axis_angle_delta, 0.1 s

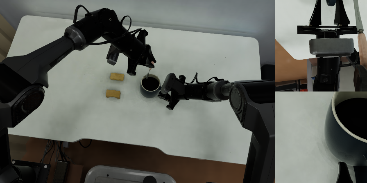R 367 -101 56, 19 65 -74, 95 -30 -2, 39. L 389 -37 254, -4 -61 -79, 98 -16 8, 11. Camera 81 -30 848, 33 4 -94, 12 -99 0

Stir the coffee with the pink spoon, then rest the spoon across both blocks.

right position: 0.2 -0.2 0.6; rotation: 0.55 -0.77 -0.33 0.8; gripper: 4.0
left position: -1.4 1.5 -0.5; rotation: 0.29 -0.63 -0.72 13.1; gripper: 0.0
